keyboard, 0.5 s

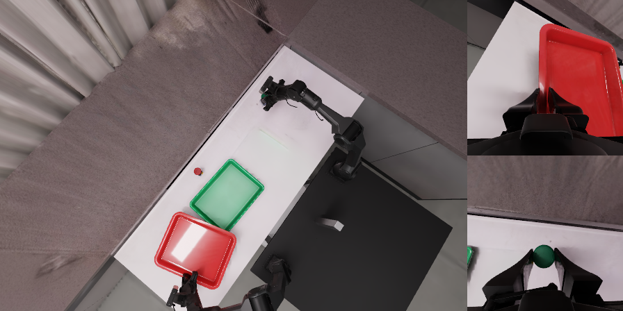R 145 1063 482, -46 85 27, 51 1 86, 37. L -213 1149 -327, -38 83 41, 36 -28 89, 16. Camera 1273, 0 98 19, 100 0 0

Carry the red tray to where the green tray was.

R> x37 L> d39 w60 e1 x16
